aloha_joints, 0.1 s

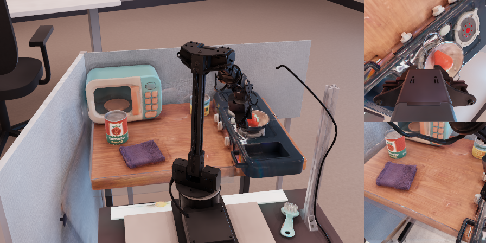R joints -34 2 34 -1 28 -91, 265 -185 98, 35 -25 -90, 75 -50 43, 27. Camera -747 144 696, 86 -13 -50, -15 -99 0
[-0.600, 0.039, 0.585, -0.015, 0.483, -1.580, 0.52]

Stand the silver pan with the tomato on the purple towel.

[-0.614, 0.032, 0.587, -0.004, 0.482, -1.578, 0.50]
